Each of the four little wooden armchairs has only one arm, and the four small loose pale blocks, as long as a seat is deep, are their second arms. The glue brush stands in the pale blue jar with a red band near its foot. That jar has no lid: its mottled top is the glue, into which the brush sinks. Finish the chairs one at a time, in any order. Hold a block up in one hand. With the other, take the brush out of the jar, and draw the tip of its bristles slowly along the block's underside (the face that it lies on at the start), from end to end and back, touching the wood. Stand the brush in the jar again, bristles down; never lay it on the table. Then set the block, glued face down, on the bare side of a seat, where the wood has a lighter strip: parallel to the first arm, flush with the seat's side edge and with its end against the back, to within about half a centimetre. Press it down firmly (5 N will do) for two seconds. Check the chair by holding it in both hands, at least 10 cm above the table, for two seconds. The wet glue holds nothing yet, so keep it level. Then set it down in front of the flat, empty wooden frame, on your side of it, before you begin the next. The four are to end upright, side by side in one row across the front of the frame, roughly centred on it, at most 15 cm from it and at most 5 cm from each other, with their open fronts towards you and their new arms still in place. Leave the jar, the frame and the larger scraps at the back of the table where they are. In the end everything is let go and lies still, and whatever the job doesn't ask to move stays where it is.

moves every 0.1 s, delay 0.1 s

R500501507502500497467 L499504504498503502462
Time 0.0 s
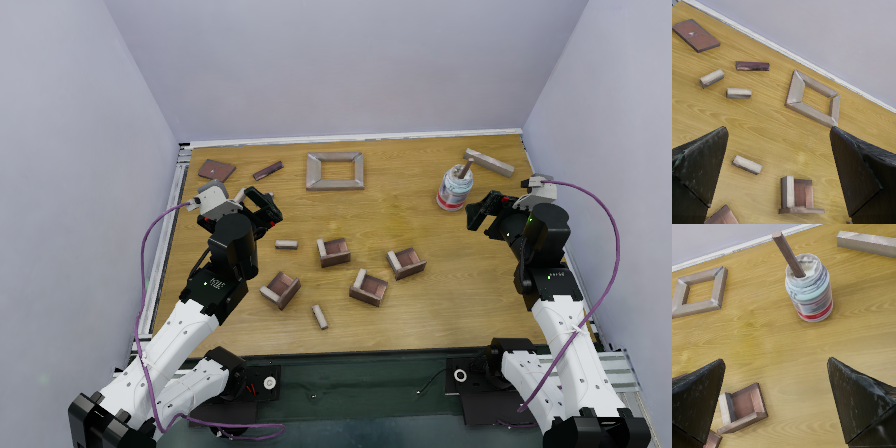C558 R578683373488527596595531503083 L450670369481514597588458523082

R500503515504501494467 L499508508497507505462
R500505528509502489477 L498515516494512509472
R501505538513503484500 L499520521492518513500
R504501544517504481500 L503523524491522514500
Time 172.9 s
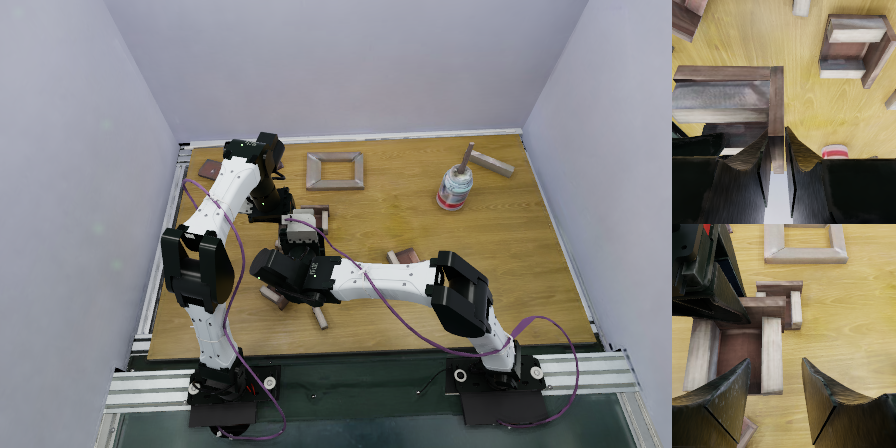C558 R477700364499529596600498502040 L469704375510599499499501600009

R495509504497498501500
R495509504497498502500
R495509504497498502500
R495508504497498502500
R495508504497498502500
R495508504497498502500
R495508504497498502500
R495508504497498502500
R496508504497498502500
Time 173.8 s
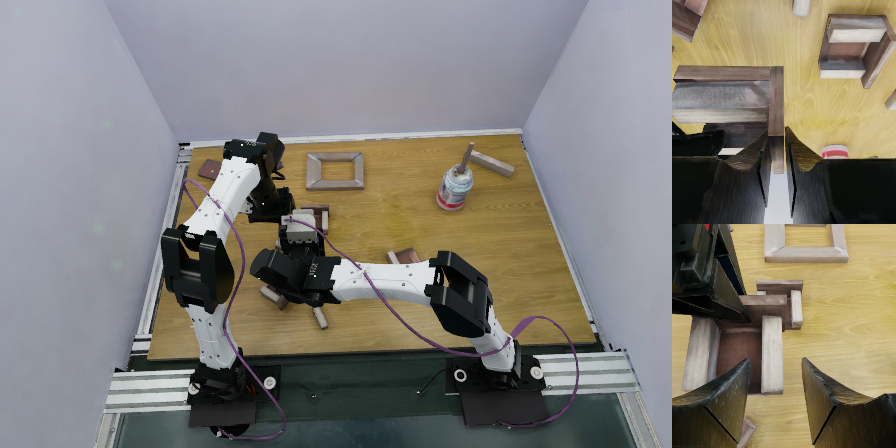C558 R477701364499529596600498502040 L469704375510599499499501600009

R496506503498498501500
R497503501
R498502500
R499502499
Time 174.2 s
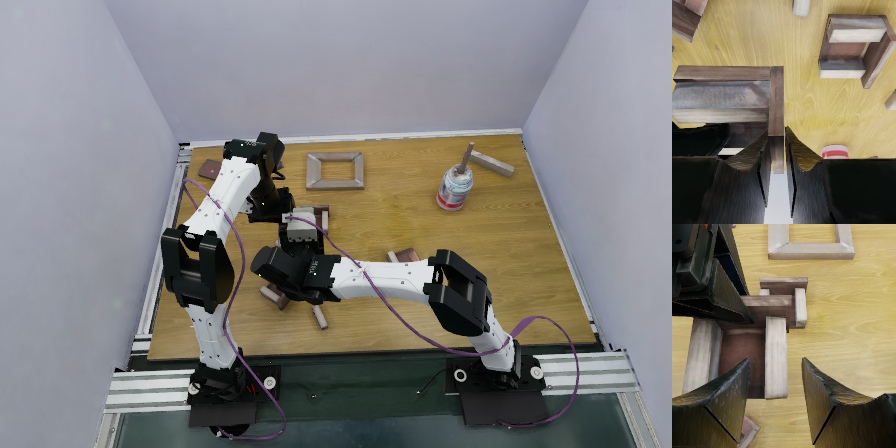C558 R476702365497531595600500503040 L469704375510599499499501600009

R499502499
R500502499
R500502499
R500502499499499499495
R500502499499499499495
R500502499499499499490
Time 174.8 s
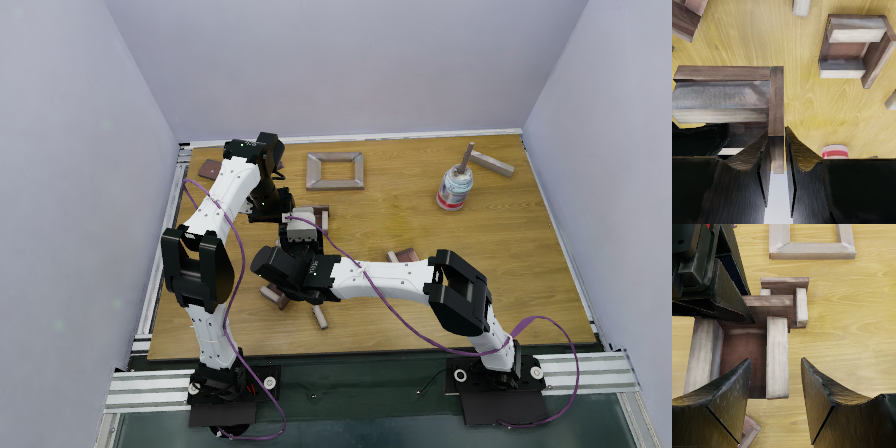C558 R476702365497531595600500503038 L469704375510599499499501600009

R500502499499500499490
R500502499499500499490
R500502500499500499490
R500501500500500500490
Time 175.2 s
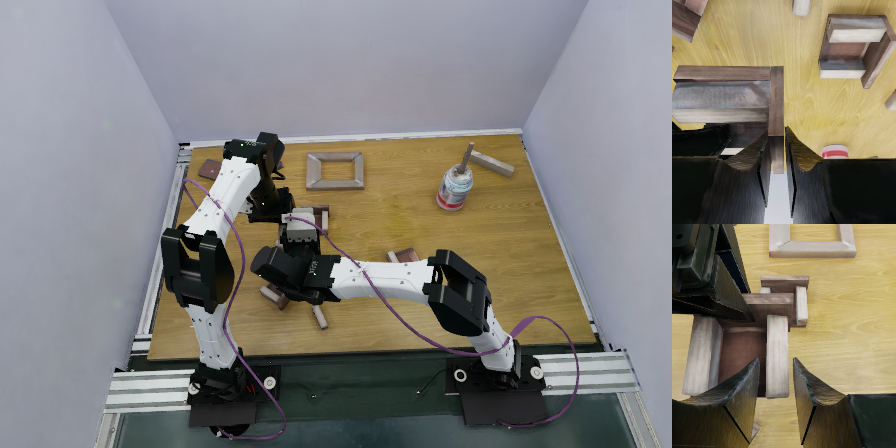C558 R476703365497532595600499503025 L469704375510599499499501600009

R500499500500500500490
R500498500500500501490
R499498500500500501492
R499498499500500501495
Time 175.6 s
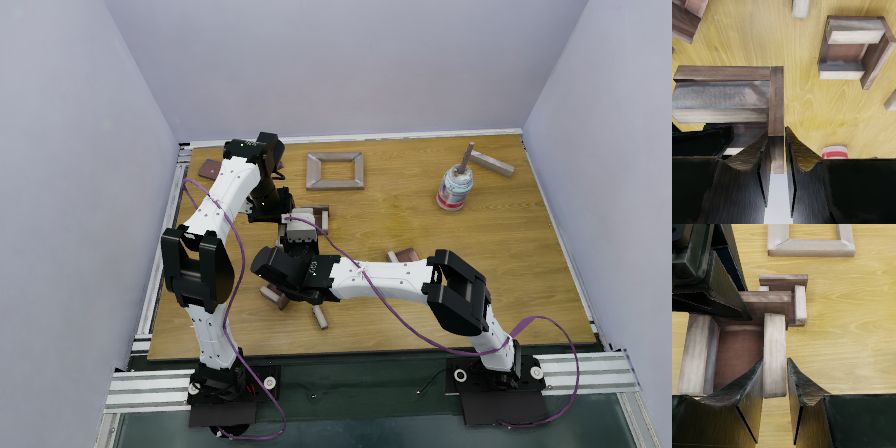C558 R476703365497532595600499503017 L468704375509600499499501600009

R499498500500500501495
R499498500500500501505
R499498500
R499498499
R499498499
R499498500
R499498500
R499498499
R499498499
R499498499
R499498500
R499498500
R499498500
R499498499
R499498500
R499498500
R499498500
R499498500
R499498500
R499498500
R499498499
R499498500
R499498499
R499498500
R499498500
R499498500
R499498499
R499498500
R499498500
R499498500
R499498499
R499498499
R499498500
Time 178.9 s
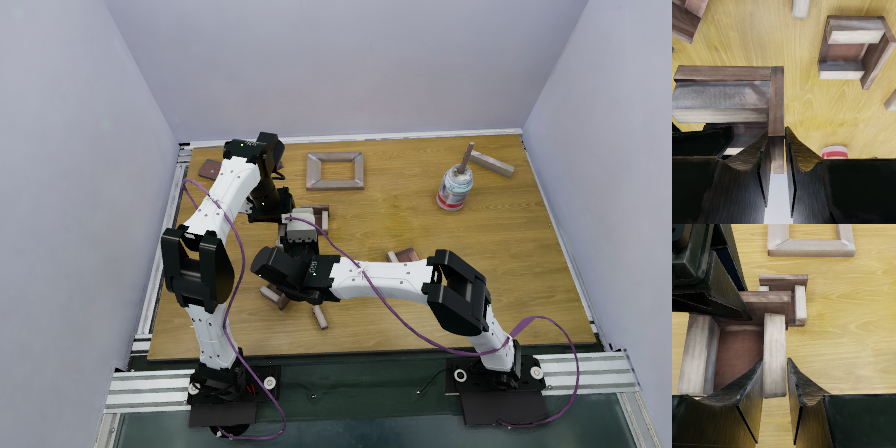C558 R476703365497532595600499503017 L468704375509600499499501600009

R499498500
R499498500
R499498500
R499498500
R499498500
R499498500
R499498500
R499498500
R499498500
hold
R499498500
R499498500
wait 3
L499500499500500500528
L499500499500500500528
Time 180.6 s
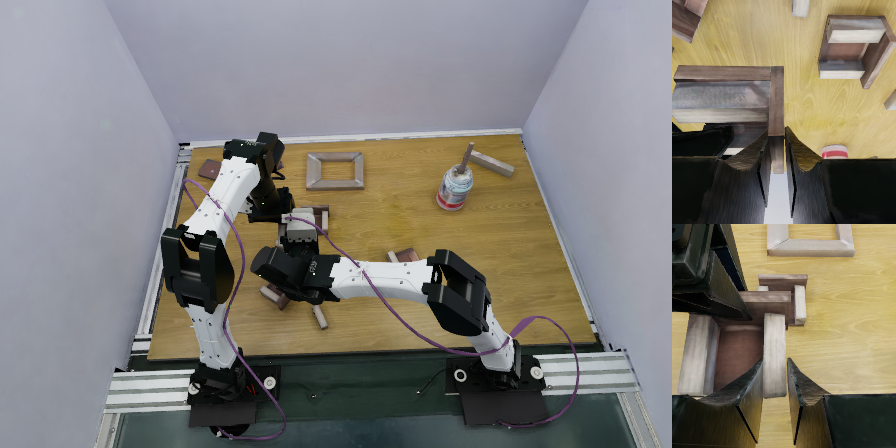C558 R476703365497532595600498503017 L468704375510600499498501600009

L499501500500500500522
R501498500 L497501500
R501498500 L496502500
R501498501 L495502500500500503500
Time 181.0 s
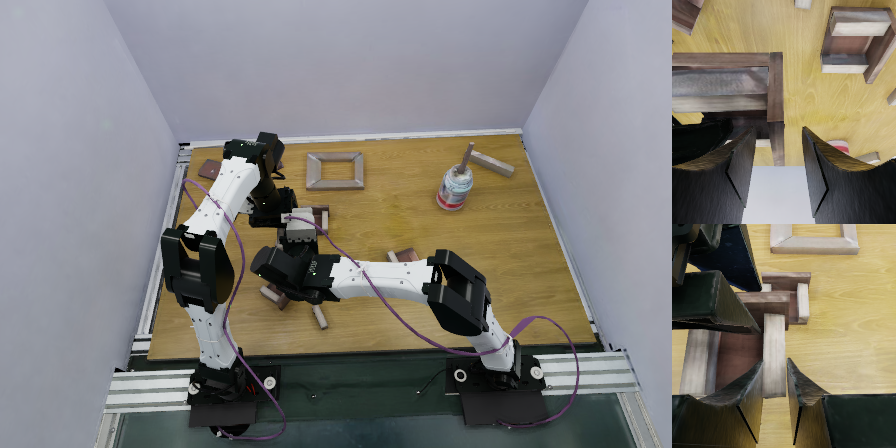C558 R476703365496533594600499504016 L470703374513599498499502600036

R502498501 L494502500500500503500
R502498500 L494487500501500500508
R502498500 L495472501503500496508
R502498500 L495470501503500495506
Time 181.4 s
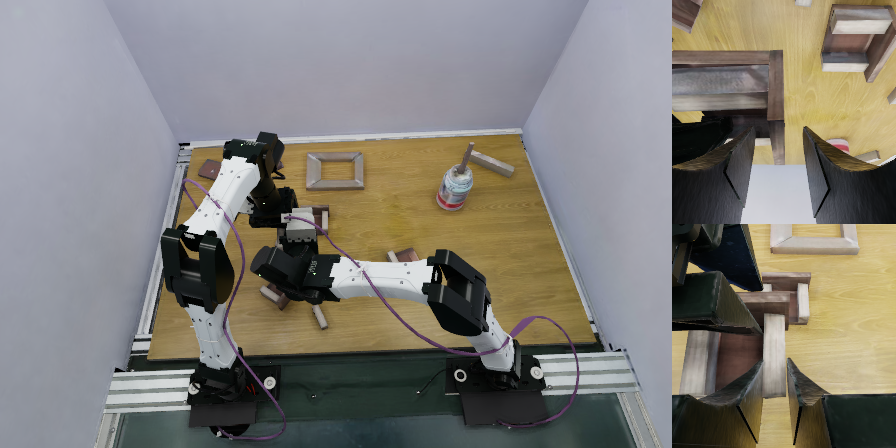C558 R476703365496533594600499504016 L470702375514599499498501600040

R502498501 L481472501506506498500
R502498501 L468478498507514501500
R502498500 L456482498511521505500
R502498501 L451484500514525508500
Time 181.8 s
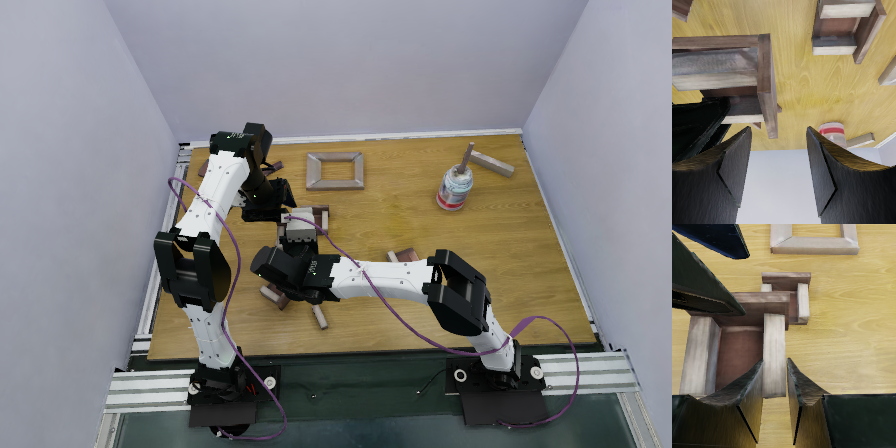C558 R476703365496533594600499504016 L466696376519598502502498600044

R502498501 L451488499515528510500
R502498500 L453492500516529512500
R502498500 L458497500515530512500
R502498501 L462501502516531512500
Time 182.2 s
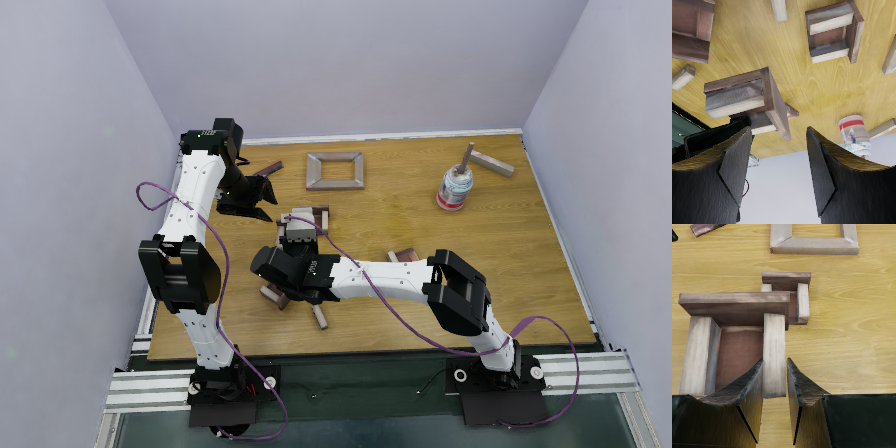C558 R476703365496533594600499504016 L456693376518598508520488597044

R504499502 L469505503515531511500
R507499504 L474506504516531511500
R512500508 L479506506516531510500
R519502512 L482506506516531509500
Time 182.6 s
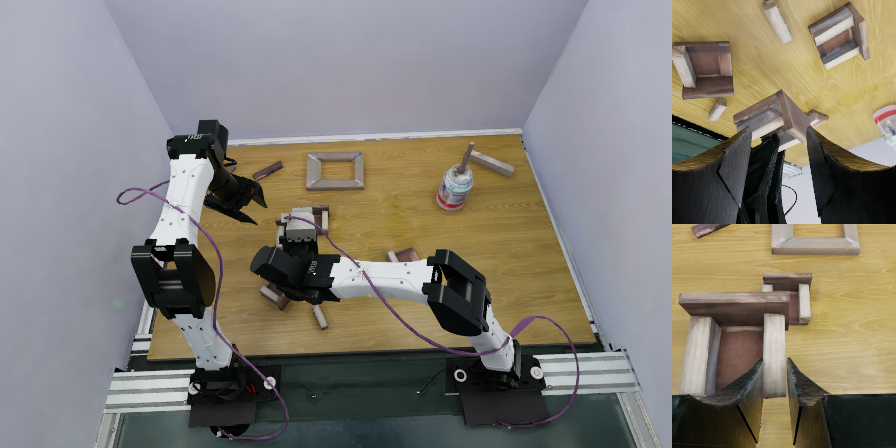C558 R475703365496533594600500504016 L448694376516598515548479585044

R528504517 L484505507516531508500
R532499520 L486506507516530507500
R531492521 L489506508516530506500
R529490521502500503500 L491505508516530506500
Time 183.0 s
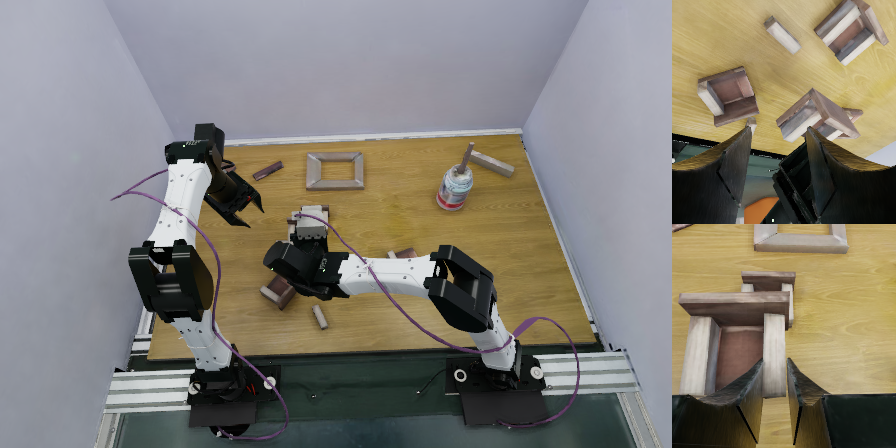C558 R483708370499534594600496503016 L445697376517596520570474567044

R527492520502499503500 L493504509516531505500
R527495519 L494504508516531505500
R527498519 L496505508516531504500
R526498518 L496506507516530504500
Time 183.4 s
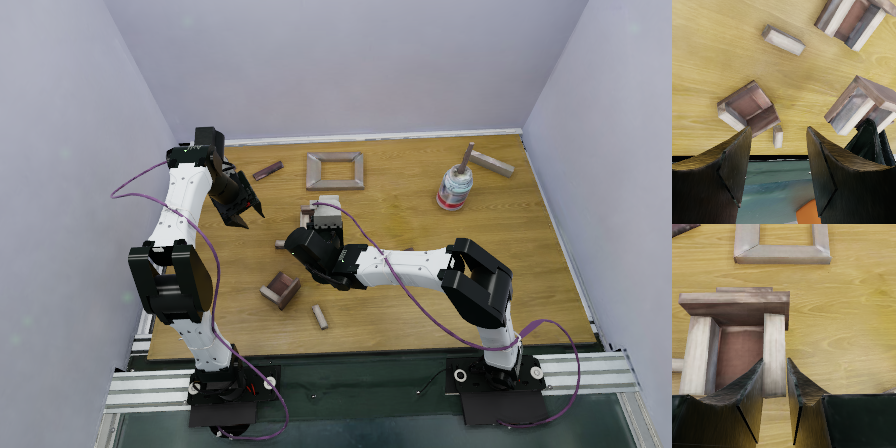C558 R491708377499533594600497502016 L445700376522595524585469543044

R526498518 L497505508516530504500
R525498517502499502500 L498505509517530504500
R524499517 L499504509517531504500
R523500517 L500505508516531503500
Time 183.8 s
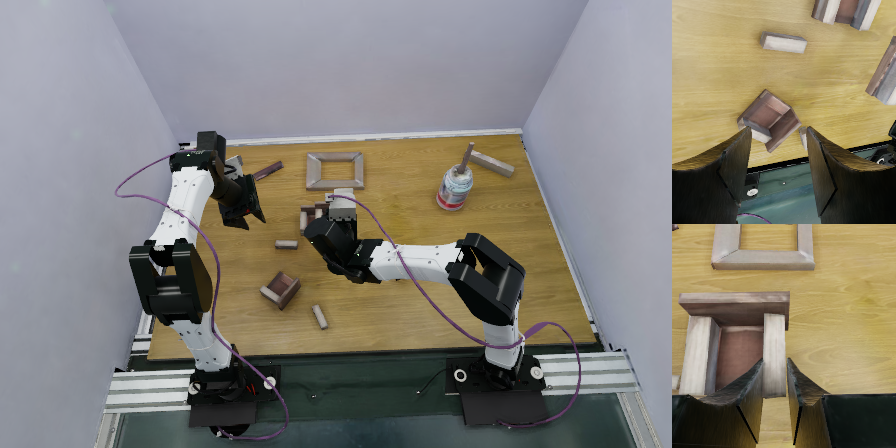C558 R499710383500534594600497502016 L446703376528593525593467516044

R523502516 L502505508516531503500
R524503516502499502500 L503506508516531503500
R522503515502499502500 L504508508515531503500
R520503514502498503500 L503509508515531503500
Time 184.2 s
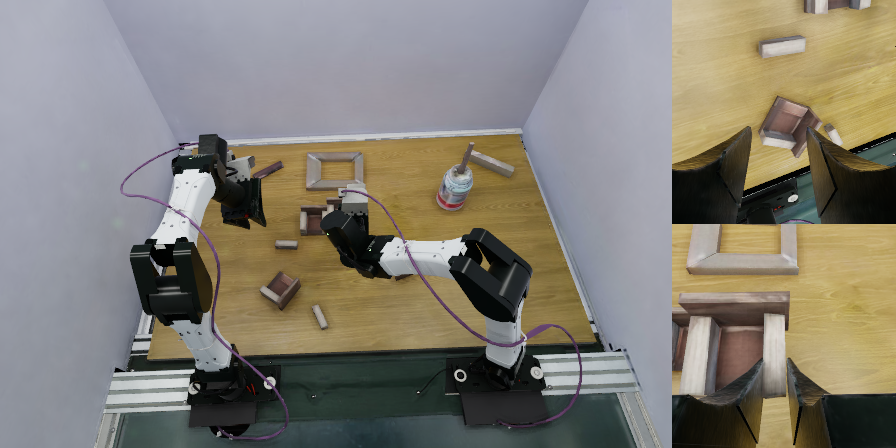C558 R505714388500534594600496501016 L446705377534590526594468491044

R516505513502498503500 L505509508515532503500
R513508511502498503500 L506512507514533503500
R509510510502498503500 L507514507513533503500
R506514508502498502500 L507515507513533502500
